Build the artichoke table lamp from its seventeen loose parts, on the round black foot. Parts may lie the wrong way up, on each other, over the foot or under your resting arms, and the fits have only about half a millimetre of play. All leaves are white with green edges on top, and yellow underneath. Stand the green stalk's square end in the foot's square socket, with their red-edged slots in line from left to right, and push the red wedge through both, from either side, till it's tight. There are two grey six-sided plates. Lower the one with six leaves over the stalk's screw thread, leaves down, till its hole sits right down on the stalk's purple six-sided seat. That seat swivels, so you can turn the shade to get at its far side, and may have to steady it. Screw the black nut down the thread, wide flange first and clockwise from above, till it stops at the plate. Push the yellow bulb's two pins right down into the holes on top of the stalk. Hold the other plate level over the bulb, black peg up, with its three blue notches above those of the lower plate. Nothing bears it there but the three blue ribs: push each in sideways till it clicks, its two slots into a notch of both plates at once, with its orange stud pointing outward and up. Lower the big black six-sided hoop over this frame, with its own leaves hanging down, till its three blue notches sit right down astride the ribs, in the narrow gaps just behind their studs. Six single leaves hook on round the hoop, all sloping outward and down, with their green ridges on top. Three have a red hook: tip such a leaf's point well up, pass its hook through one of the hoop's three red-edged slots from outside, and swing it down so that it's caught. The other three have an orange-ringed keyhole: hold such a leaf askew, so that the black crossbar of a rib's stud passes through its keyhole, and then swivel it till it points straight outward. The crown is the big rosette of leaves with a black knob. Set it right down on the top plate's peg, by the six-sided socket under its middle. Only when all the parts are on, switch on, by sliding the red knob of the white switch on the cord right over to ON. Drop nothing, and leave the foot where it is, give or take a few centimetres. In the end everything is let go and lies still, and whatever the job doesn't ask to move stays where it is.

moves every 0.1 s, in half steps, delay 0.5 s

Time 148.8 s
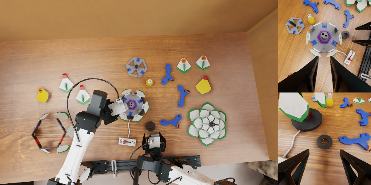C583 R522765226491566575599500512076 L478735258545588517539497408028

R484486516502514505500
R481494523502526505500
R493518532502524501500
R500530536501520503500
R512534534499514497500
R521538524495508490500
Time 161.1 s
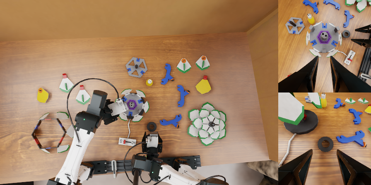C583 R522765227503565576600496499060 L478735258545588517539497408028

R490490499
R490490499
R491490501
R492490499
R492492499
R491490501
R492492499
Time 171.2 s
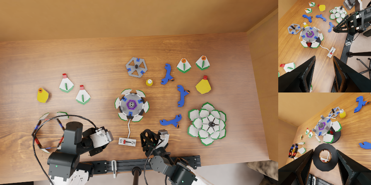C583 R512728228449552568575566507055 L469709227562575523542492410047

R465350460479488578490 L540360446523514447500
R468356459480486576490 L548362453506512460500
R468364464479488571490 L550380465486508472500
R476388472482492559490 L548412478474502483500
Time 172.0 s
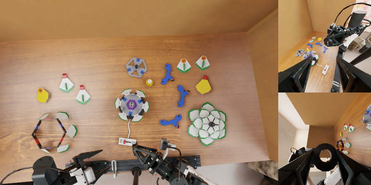C583 R500683218418501557502600500055 L475671210588534534536501407060

R499450491493498521490 L512494525485486501500
R499456491494498517490 L510494520489488500500
R499456491496498518490 L508492520493490502500
R499458491497498516490 L509494518493492502500
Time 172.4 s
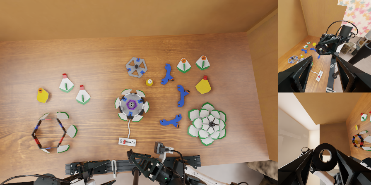C583 R496673216417488555482598495055 L481662206591531528532492406060

R499460491497496514490 L511494518495494502500
R501466492498496512490 L509498518496494501500
R503468492499496510490 L505500517497494501500
R503472492499496508490 L503502516
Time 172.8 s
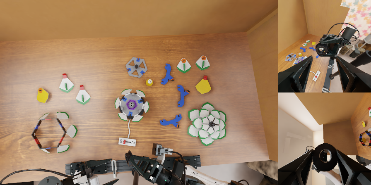C583 R495668215419482555473596491055 L483660207590533529535486408060

R503474492500496506490 L504502514
R503474492500498506490 L504502512
R501474492500498506490 L504502512
R501474492500496506490 L504502512
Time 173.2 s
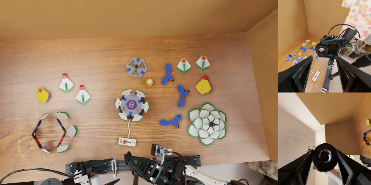C583 R495667215419479555469595490055 L484659208589533530537485408060

R503474492500496506490 L504502512
R503472492500496506490 L504502512
R503472492500496506490 L502500511
R503472492500496506490 L502500507
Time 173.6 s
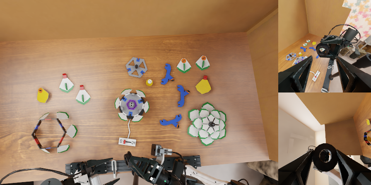C583 R495667215419479555469595490055 L484659208589533530537484408060

R503474492500496506490 L501498504
R503476492500498506490
R503476492500498506490
R501476492500496506490
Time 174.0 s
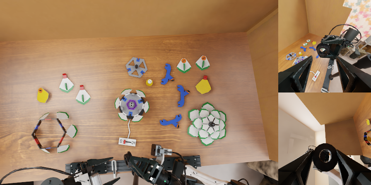C583 R495667215419479556469595490055 L484660209589534531538484409060

R501476492500496506490
R501476492500496506490
R501476492501496504490
R501476492501496504490
R501476492500496506490
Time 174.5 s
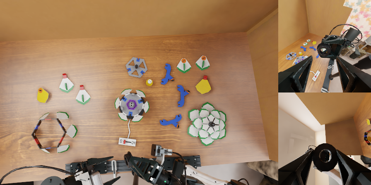C583 R495666215420479556469594490055 L484660209589534531538484409060

R501476492500496506490
R501476492501496504490
R501476492501496504490
R501476492500496506490
R501474492500496506490
R501476492501496504490 L498504495
R501476492500496506490 L497508490
R501476492500496506490 L500516494489496494500
R501476492501496504490 L506528500477492492500
R501476492501496504490 L526542511471492492500
R501476492500496506490 L539544516475492493500
R501474492500496506490 L537548521475490500500
R501476492501496504490 L529550525477488505500
R501476492501496504490 L522542527483490505500
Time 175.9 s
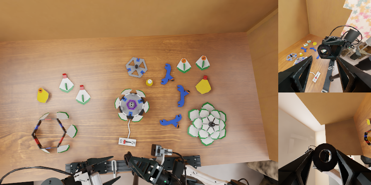C583 R495666215420479556469594490055 L485659209589532532539482410060

R501476492500496506490 L522540527487492506500
R501476492500496506490 L521540524489494507500
R501476492501496504490 L519536519491496507500
R501476492501496504490 L514534515491496507500
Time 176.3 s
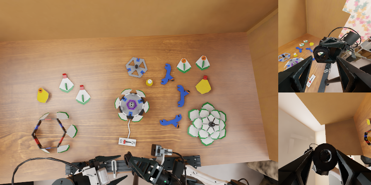C583 R495666215420479556469594490055 L491662210591530530538474411060

R501476492500496506490 L509530510494498506500
R501476492500496506490 L506526508494498504500
R501476492501496504490 L501516503497498503500
R501476492501496504490 L500506500499498502500
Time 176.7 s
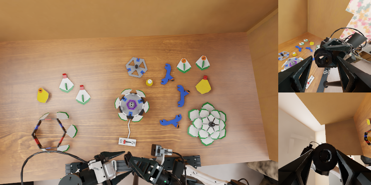C583 R495666215420479556469594490055 L494664213590531531540471413060

R501476492501496504490 L501506498
R501474492500496506490 L500506500
R501476492500496506490 L500506500
R501482492 L500506500
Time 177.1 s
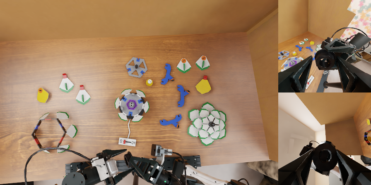C583 R495666215420479556469594490055 L495665214589532531541470414060

R503482492 L500506500
R501482492 L500506500
R501482492 L500506500
R503482492 L500506500
